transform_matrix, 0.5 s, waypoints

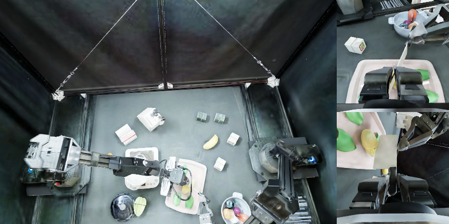R -148 -121 102, 97 4 -24, 22 19 96, 14. L -83 -65 96, -25 -79 -57, -95 31 -2, 0. Camera -175 1 1009, 42 -1 -91, -6 -100 -2
right matrix: -0.086 0.223 0.971 -0.148 0.980 0.192 0.043 -0.121 -0.177 0.956 -0.235 0.102; gripper: 0.014
left matrix: -0.194 -0.949 -0.249 -0.083 -0.533 0.315 -0.786 -0.065 0.824 -0.020 -0.566 0.096; gripper: 0.000

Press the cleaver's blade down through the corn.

right matrix: -0.088 0.215 0.973 -0.148 0.982 0.184 0.048 -0.121 -0.169 0.959 -0.227 0.096; gripper: 0.000
left matrix: -0.188 -0.949 -0.252 -0.082 -0.549 0.314 -0.775 -0.056 0.815 -0.007 -0.580 0.069
